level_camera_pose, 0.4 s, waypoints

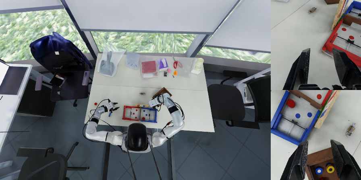R 159 953 204, -39 92 -7, -40 -10 91, 36. L -148 1028 202, 80 46 37, 43 -2 -90, 37. Camera 1122, 1 95 32, 100 -1 0
R540738301461592493460490591036 L463757300580546537543498410037

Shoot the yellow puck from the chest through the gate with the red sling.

R551737310453588511508492599037 L463757300580546537543498410036
